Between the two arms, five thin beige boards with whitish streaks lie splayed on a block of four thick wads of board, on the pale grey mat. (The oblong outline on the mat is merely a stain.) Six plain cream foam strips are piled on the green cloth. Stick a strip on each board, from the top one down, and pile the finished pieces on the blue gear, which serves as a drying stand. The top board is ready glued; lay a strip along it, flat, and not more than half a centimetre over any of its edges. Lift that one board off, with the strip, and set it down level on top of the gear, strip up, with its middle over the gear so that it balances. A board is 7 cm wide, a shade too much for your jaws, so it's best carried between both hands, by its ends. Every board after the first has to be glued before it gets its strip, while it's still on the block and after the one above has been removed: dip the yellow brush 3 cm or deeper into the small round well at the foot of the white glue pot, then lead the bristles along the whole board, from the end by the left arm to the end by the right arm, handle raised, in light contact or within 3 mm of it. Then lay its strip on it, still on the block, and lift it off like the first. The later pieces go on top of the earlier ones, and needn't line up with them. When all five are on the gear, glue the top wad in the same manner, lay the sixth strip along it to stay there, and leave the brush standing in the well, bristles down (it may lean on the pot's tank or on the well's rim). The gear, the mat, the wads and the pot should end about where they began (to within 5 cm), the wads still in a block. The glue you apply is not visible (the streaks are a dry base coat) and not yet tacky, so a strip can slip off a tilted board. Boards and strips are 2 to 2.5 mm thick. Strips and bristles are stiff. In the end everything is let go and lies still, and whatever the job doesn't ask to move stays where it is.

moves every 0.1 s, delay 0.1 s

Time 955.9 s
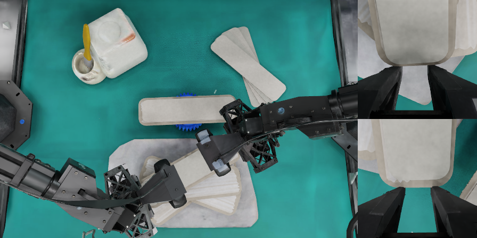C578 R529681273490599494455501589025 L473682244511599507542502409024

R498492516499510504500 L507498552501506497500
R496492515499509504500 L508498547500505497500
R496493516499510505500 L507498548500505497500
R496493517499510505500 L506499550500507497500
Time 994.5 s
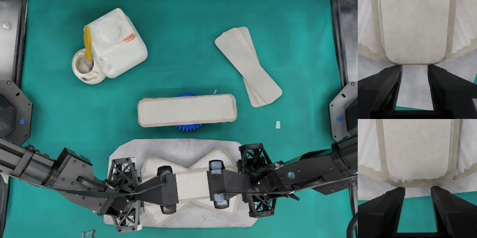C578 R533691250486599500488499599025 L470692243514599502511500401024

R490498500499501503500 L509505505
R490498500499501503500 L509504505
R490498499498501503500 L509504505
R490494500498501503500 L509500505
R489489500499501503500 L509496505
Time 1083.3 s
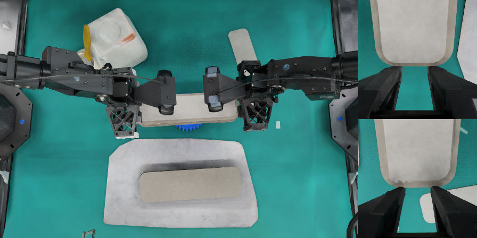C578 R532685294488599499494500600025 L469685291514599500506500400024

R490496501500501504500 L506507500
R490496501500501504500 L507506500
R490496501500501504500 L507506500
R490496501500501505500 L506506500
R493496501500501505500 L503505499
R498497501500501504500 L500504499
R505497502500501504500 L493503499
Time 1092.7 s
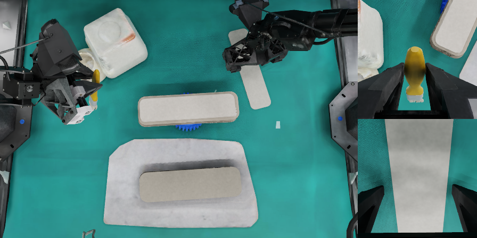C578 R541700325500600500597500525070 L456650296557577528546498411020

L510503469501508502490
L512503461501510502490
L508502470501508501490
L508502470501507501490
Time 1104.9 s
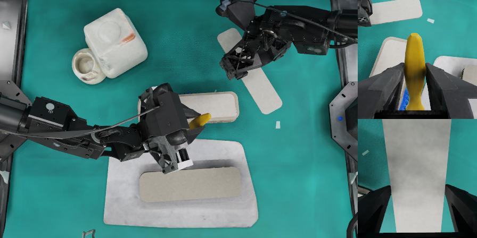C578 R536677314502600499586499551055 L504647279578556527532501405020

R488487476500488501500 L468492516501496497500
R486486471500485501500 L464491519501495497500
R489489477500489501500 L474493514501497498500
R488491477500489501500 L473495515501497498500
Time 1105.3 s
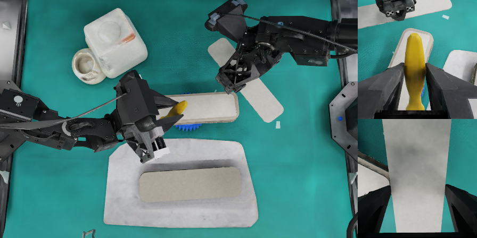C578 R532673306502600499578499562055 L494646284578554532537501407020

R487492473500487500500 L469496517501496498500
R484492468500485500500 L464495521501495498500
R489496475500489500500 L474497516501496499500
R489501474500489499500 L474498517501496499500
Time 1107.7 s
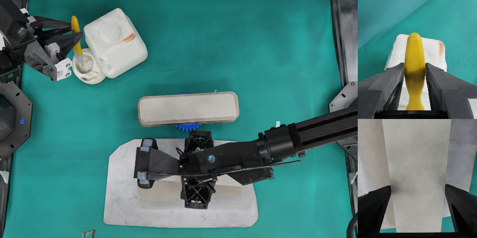C578 R504680252501600500503500600055 L442650329567542560567499426020

R492514483500491500500 L500508503500500502500
R494511486500493500500 L500508502
R496511490500496500500 L500507502
R498511493 L500506502
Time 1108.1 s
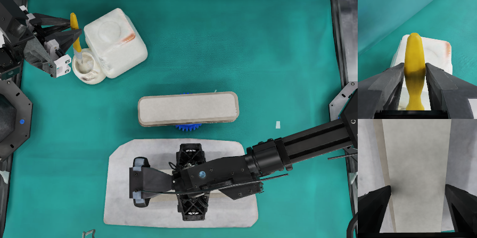C578 R502684248501600500496500600055 L442650329568542560567499426020

R499510495 L501506501
R499510495 L501505500
R500509495 L500505500
R501509495 L500504500
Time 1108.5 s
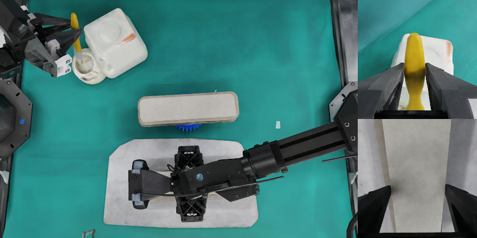C578 R501686248501600500496500600055 L442651330567543560567499426020

R502510495 L500502500
R502508496
R503506497
R504505497
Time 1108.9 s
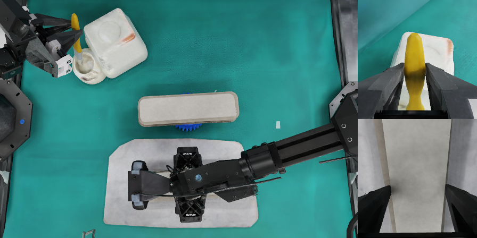C578 R501687248500600500496500600055 L442652330567544560567500426020

R504505497
R504505497
R504505497
R504505498
R503503499
R502501499
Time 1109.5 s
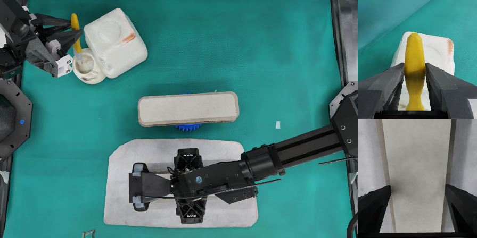C578 R501688247501600500495500600055 L442652330567544560567500426020

hold
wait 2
R499500500500499500490 L501502500501500499490
L501504501503499497490
R499502500 L502509500504500496490
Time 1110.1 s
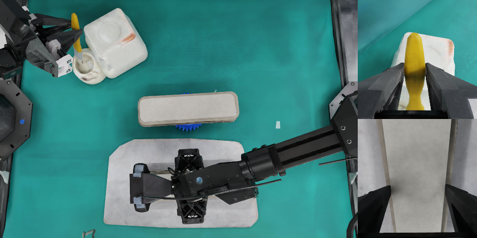C578 R502689247501600500494500600055 L442652330567542562568499427020

R499503501500499500490 L502513499505501497490
R500503501 L502517499505502499490
R500502501 L502520499504502500490
R500502501 L501522498503502501490
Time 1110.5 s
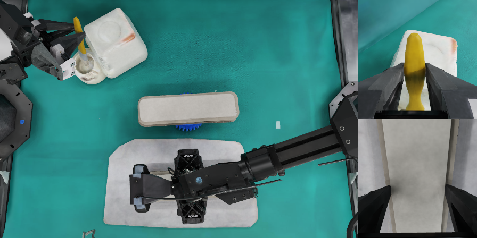C578 R501689247501600500493500600055 L442660331568538563569499427019

R500502501 L501523498502502501490
R500501501500499500514 L501518498
R500501501500499500512 L501514498
R500500501500500500507 L500508498
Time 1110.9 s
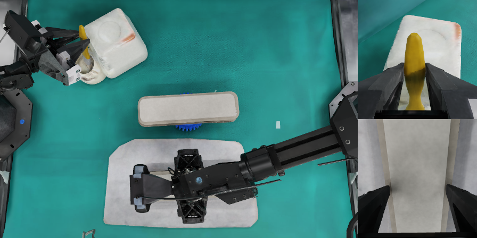C578 R501690247501600500492500600065 L442665330568538563568500427019

L499503499
R500497501 L500500499501500499531
R500493501 L499500499501500499531
R504483501 L500499499500500499522
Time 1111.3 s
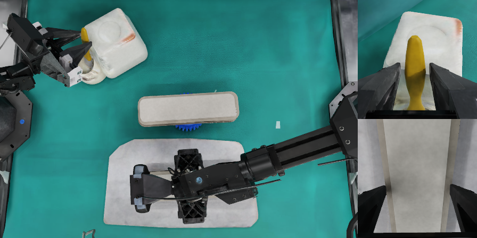C578 R502690247502600500492500600065 L442666330568537563568501427045

R507474501 L500500498500500500505
R518468500 L498499498
R528466499 L497498497
R528471497 L497498497
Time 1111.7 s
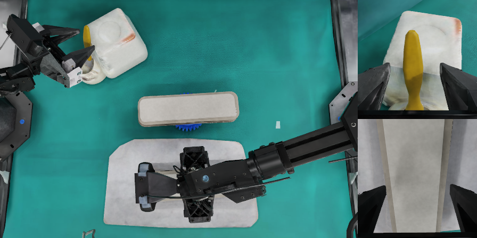C578 R508684248503600501493499600065 L442666330568537563568500427050

R529473497 L493496493
R532473498 L488494489
R535472498 L486493487
R523479497 L490496491
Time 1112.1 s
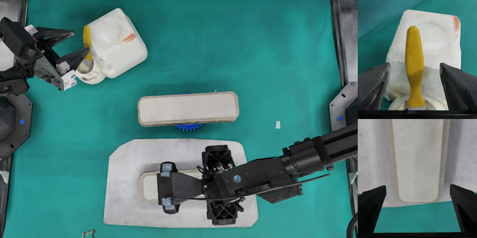C578 R519676248503600501492499600065 L438664327568536564568501426050

R521481498 L493492493
R522483500 L494488495
R523482499 L495486495
R520484498 L497486496
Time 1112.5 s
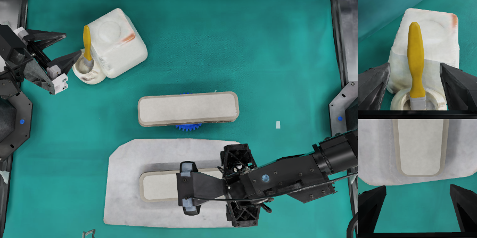C578 R527672248502600501492499600065 L435661325568537564568502427050

R516487498 L500487496
R512489498 L503486497
R509492499 L504486499
R507492498 L504486500
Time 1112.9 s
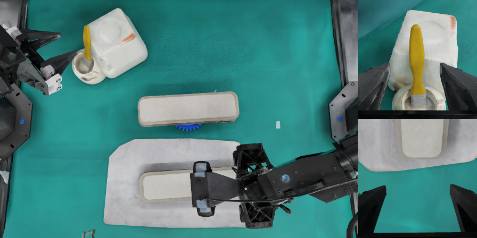C578 R531669248502600501492499600065 L434658324568538563568502427050

R506493499 L504486500
R506493499 L504486500
R506494499 L504486500
R506494498 L504487500
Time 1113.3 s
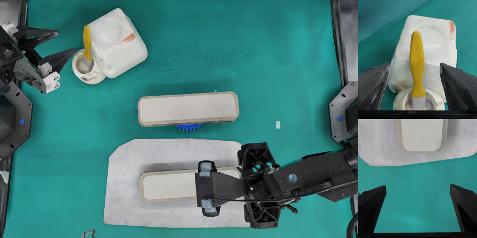C578 R533668248502600501492499600065 L434655324567538563568501427050

R504495498 L504490500
R502495498 L504493501
R501496498 L504494501
R501496499 L504493501
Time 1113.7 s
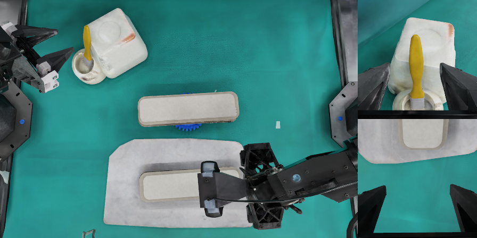C578 R534668248502600501492499600065 L434654323568538563568501427050

R501497499 L504493501
R501496499 L503496501
R501497499 L501498501
R501498499
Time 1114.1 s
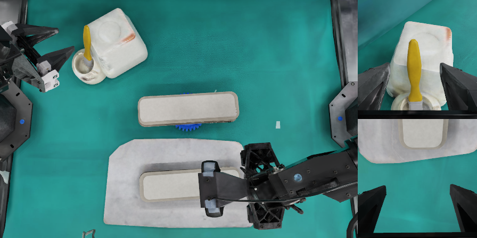C578 R534667247501600500492500600065 L435653324568537563568500426050

hold
hold
hold
hold
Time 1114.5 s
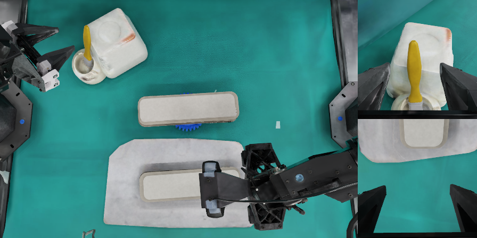C578 R534667247501600500492500600065 L435653324568537563568500426050

hold
hold
hold
hold
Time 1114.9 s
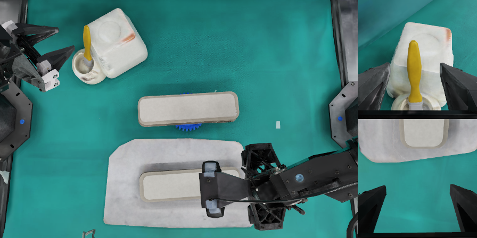C578 R534667247501600500492500600065 L435653324568537563568500426050

hold
hold
hold
hold
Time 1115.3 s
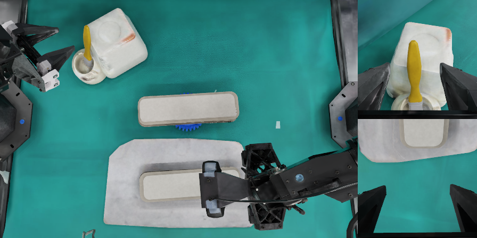C578 R534667247501600500492500600065 L435653324568537563568500426050

hold
hold
hold
hold
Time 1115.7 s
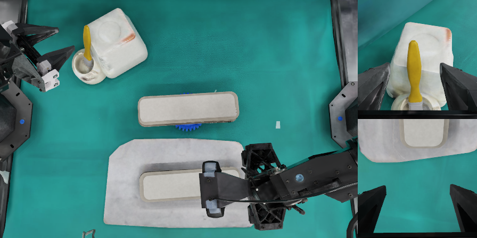C578 R534667247501600500492500600065 L435653324568537563568500426050

done
